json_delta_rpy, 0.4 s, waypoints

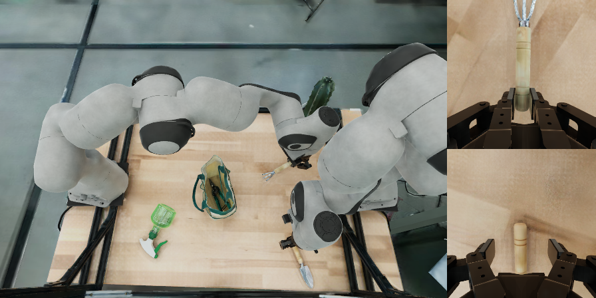R -196 -234 43, 0 0 -100, 33 -94 1, 62. L 100 -248 61, -1 8 -100, 86 50 4, 16. Camera -309 16 1024, 43 1 -90, 2 -100 0

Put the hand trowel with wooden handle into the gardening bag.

{"right": {"position": {"x": 0.1, "y": 0.0, "z": 0.1}}, "left": {"position": {"x": -30.7, "y": 110.2, "z": 123.4}, "rotation": {"roll": -12.1, "pitch": -16.1, "yaw": 22.2}, "grip": 0.00}}
